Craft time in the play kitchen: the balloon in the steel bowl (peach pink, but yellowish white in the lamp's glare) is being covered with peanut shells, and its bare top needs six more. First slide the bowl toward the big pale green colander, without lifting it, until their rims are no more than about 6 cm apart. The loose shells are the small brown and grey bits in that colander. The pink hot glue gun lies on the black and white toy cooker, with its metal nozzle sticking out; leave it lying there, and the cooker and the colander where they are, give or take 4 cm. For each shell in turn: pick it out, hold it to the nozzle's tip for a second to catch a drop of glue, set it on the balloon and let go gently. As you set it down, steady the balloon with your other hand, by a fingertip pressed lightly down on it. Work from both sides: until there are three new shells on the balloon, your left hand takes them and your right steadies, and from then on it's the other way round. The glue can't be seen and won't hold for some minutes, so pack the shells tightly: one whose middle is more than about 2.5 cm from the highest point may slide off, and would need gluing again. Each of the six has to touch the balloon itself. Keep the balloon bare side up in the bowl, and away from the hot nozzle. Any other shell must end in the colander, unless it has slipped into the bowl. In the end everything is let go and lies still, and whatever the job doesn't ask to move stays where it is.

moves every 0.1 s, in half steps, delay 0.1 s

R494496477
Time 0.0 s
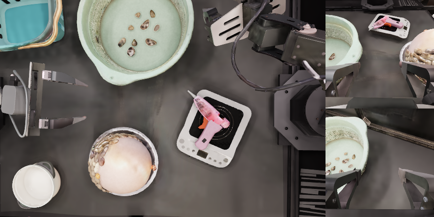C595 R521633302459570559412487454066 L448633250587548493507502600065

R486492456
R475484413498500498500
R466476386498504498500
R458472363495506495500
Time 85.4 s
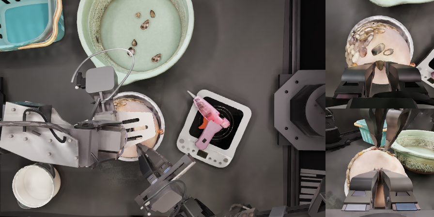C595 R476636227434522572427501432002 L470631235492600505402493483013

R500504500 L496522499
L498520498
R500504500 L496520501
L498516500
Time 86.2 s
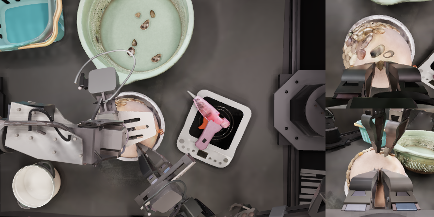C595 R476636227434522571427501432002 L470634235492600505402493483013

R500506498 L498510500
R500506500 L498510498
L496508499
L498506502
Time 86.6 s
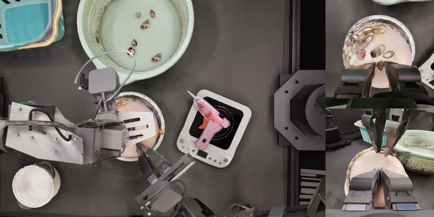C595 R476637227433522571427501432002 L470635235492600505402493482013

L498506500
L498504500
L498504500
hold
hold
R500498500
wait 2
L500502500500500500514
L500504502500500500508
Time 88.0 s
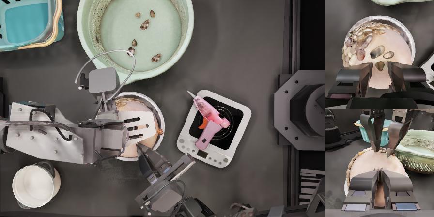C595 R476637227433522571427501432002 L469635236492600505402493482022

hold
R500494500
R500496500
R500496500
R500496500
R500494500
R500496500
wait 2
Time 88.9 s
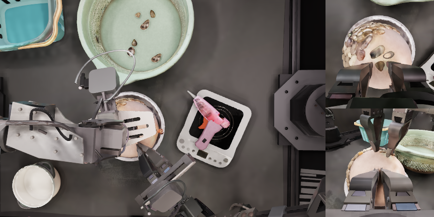C595 R476637227434522571427501432002 L470635236492600505402493482021

R500500500
hold
R506484501500500502530 L499480496
R512466500500500502530 L500458498
R557464513498508498518 L495450493522512500500
R599468524493514495500 L489450484547524500500
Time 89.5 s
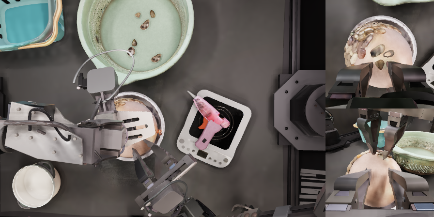C595 R478633228435523572426500433030 L469633236490599507402491482021

R628474547484528489500 L485462470570542494500
R637478566477540482500 L484474466582552492500
R628482596468552479500 L487480470586560483500
R615488612462560478500 L491478481585562475500
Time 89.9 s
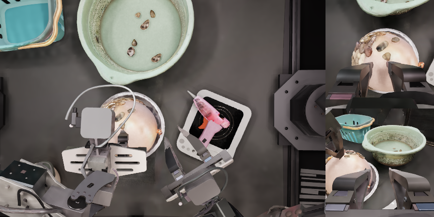C595 R499628236451536579415499448031 L465631232497588547400494505021

R584494636454566481500 L495476485580566468500
R558498646451570484500 L495478485577568462500
R511510648446570491500 L497482482566566460500
R472516643443570498500 L497488480556564462500
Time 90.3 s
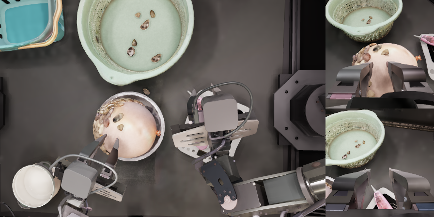C595 R513626261489562578401500486031 L463632230534554577409498542021

R433530631442568506500 L497496484540548473500
R411542621445566509500 L500500488527534481500
R394558605448560515500 L501500494514518489500
R388566594450556519500 L501496494505510495500
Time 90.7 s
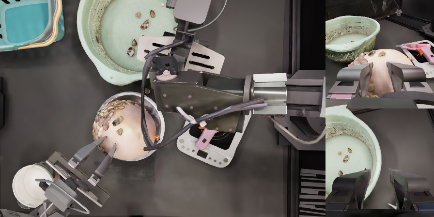C595 R503631284515585550404500529031 L462633228561529574423498564021

R388582582457548522500 L499494496
R393598575463544523500 L499494496
R414610555473532519500 L499492496
R432618540482524515500 L499494496
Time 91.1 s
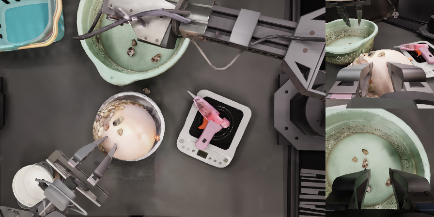C595 R485645299515597521417500556031 L462633228563527573425498566021

R457598520491512510500 L499492496
R475576510497506505500 L499494496
R487542504 L500496498
R492522499 L502496498
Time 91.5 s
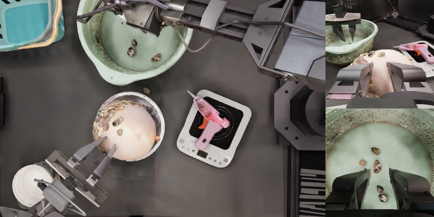C595 R479661303511598515422500562031 L462633228563527572425498566021

R496510499 L502496498
R496506499
R496506499
R496506499
R496506499
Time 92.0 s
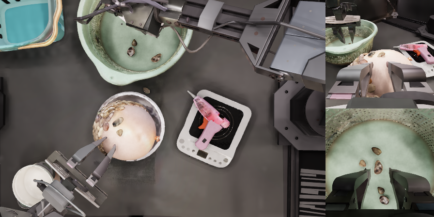C595 R478662303511598515422500562031 L462633228564527572425498566021

R496502499
hold
hold
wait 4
R500482498500498500534 L500484500500498498506
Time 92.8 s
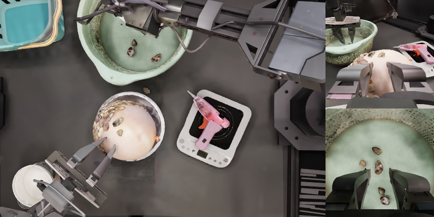C595 R478663303511598515422500563031 L462632228564527572425498567021

R500464498500498500534 L500468500500498500506
R501430496500494500521 L494444503496502503500
R502402489502488502500 L487428508494502503500
R512378461505454503500 L466436526477510520500
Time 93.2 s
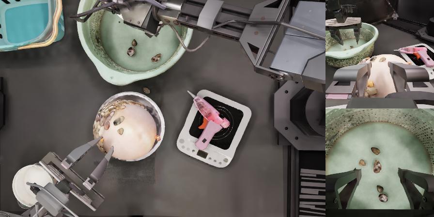C595 R479656302513598514421502561065 L461624228564529572426498567026

R523372435506422501500 L444456542462520537500
R531396411508400501500 L436476552452524549500
R538422404510394500500 L438492555450522553500
R541446406511392502500 L439504549453522557500
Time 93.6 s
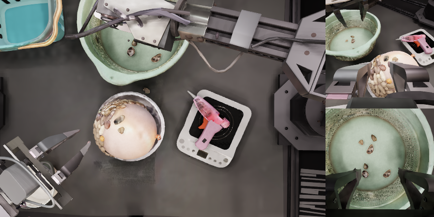C595 R482639291504598520402501518065 L452617234561557555435497576026

R539460406511392502500 L440508543453522557500
R539478408511392504500 L442506540455520558500
R537490406509392505500 L442502538457520558500
R534504405507392507500 L440504541462516553500
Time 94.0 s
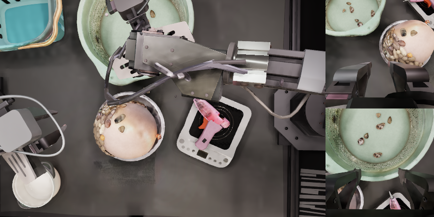C595 R488633274487597523413501450065 L439618242539588528449495586026

R532514403508392509500 L442504540469514546500
R530534402506392509500 L457508532480508528500
R525548400502392510500 L470510525488502512500
R519572408499398508500 L488508512494500503500
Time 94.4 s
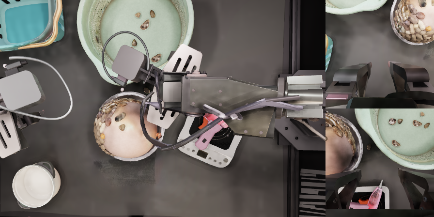C595 R493635258471595512467501406065 L429618249518598511458498591026

R515592410499402508500 L495510505
R506598430497428507500 L502512502
R501602449496452503500 L502510502
R499586470496476499500 L504508501
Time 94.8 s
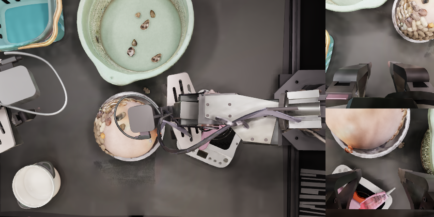C595 R495649244464593493523501403065 L427618250518598510458499591026

R501568482498492498500 L502510502
R504542489 L505508503
R507526493 L502506502
R508516497 L502504502
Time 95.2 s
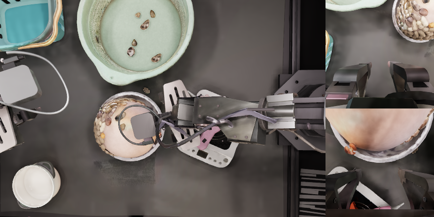C595 R493658241464593489529500404065 L428618250517598509458499591026

R508514499
R510514498
R510514498
R508510499
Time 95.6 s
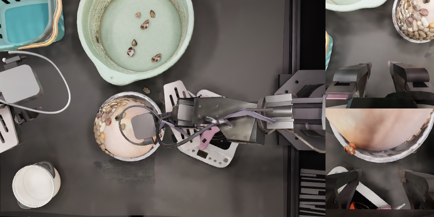C595 R494659241465593489529500404065 L428619250517598509458499591026

R506506499
R502504500
hold
hold
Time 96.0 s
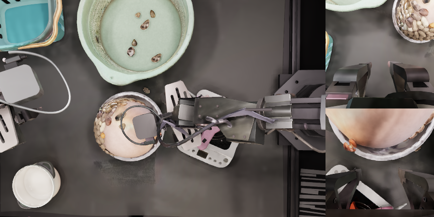C595 R495660240466593489529499404065 L428619250517598509458499591026

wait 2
R494500501
R488500502
R482500503
R474494504
R472492503
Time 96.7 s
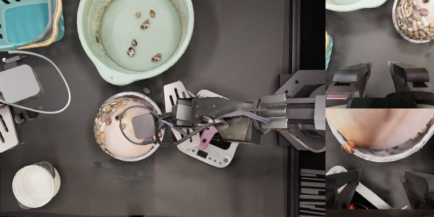C595 R494661240467594489530499405065 L428619250517598509458499591026

R474492500
R474494500
R473492498
R473492497
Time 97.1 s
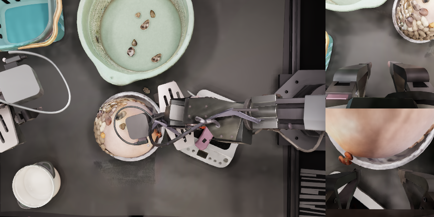C595 R491661240467594489530499405065 L428619250517598509458499591026

R473492497
R473492497
R471490497
R473490495
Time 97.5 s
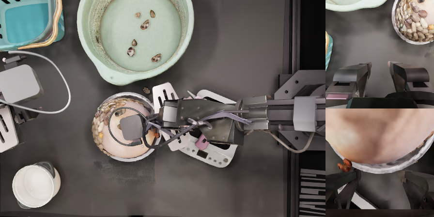C595 R488661240467594489530499405065 L428619250517598509458499591026

R471488495
R471488495
R473490497
R471490495
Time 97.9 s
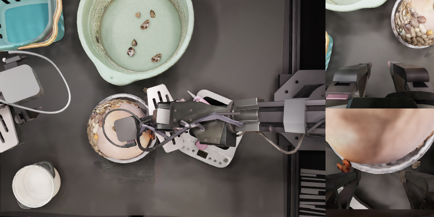C595 R485661239467594489530499405065 L428619250517598509458499591026

R471488497
R473488495
R471488497
R477488498
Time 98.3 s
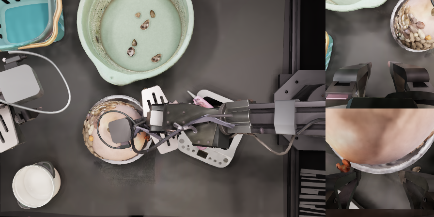C595 R482661238467594489530499405065 L428619250517598509458499591026

R479490497
R477488496
R477488496
R479488496
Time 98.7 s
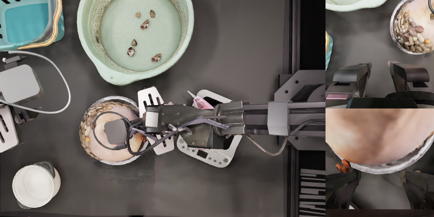C595 R480662237467594489530499405065 L428619250517598509458499591026

R483488497
R486488500
R486486500
R488488500
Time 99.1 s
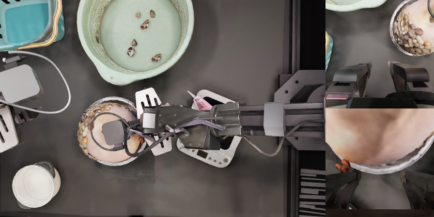C595 R479662237467594489530499405065 L428619250517598509458499591026

R490488500
R492490499
R494492501
R494494501
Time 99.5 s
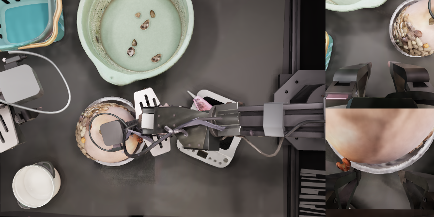C595 R478661237466593489530499405065 L428619250517598509458499591026

R498496500
hold
hold
hold
R511496504500500500460
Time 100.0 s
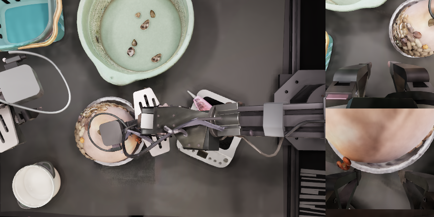C595 R477661237466593489530500404065 L428619250517598509458499591026

R524496508500500500460
R536496518500508500473
R543498527500516500492
R538500532500524500500
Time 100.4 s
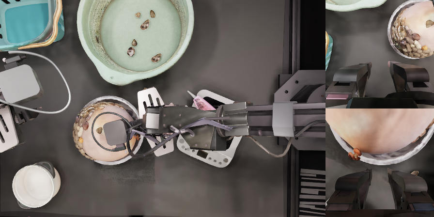C595 R480659238465593490528500404026 L428619250517598509458499591026

R532502531500530500500
R527504526500532500500
R522506525501532504500
R520506523501532506500
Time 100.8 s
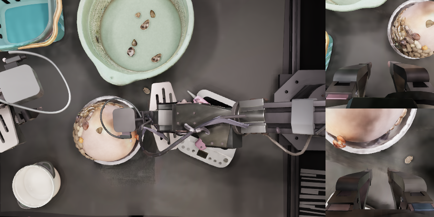C595 R484659242462593496508499400025 L428619250517598509458499591026

R516506522503530508500
R516506520504528510500
R513506514504526511500
R513506514506524513500
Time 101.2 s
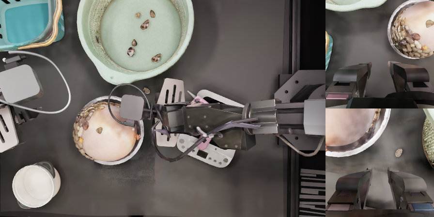C595 R486659246455589506483499401025 L428619250517598509458499591026

R515508516508524513500
R511506516509522515500
R511508516510520512500
R511510518513518514500
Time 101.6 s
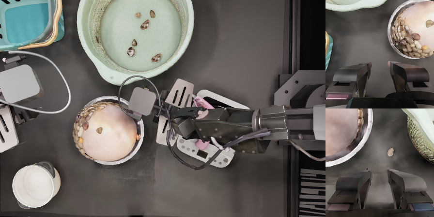C595 R486659248449585516466498406025 L428619250517598509458499591026

R509510519515518514500
R508512523517514515500
R506514521517508513500
R510518521515504507500
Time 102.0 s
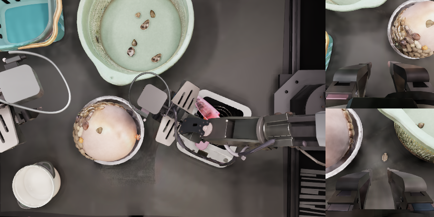C595 R485658251441576528453496412025 L428619250517598509458499591026

R507522517515500504500
R505524515513498502500
R505526517510496500500
R506522513508496499500
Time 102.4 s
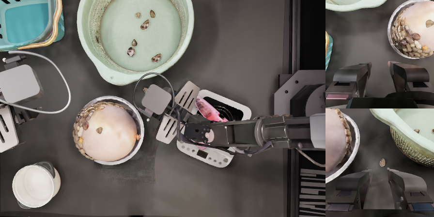C595 R483658253436570533452497412025 L428619250517598509458499591026

R512522512507498495500
R512520512505500495500
R516520509505500495500
R516518511505502493500
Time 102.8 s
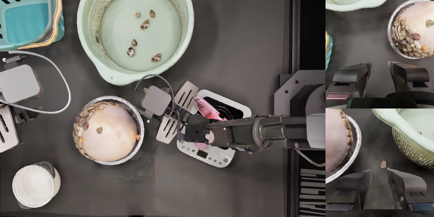C595 R482658253435568533454498411025 L428619250517598509458499591027

R514518512505502493500
R512514508
R507508505
R504504501
